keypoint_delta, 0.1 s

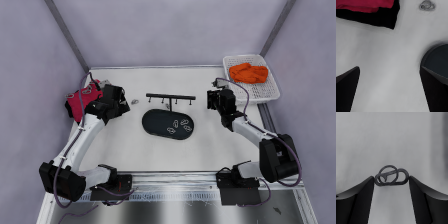R 224 807 570, -13 40 91, 98 -8 18, 47. L -267 749 463, -27 72 64, 90 -5 43, 84. Camera 955, -2 86 52, 100 2 0

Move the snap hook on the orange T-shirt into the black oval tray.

R443515446550465522464474504 L500500500500500500500500500
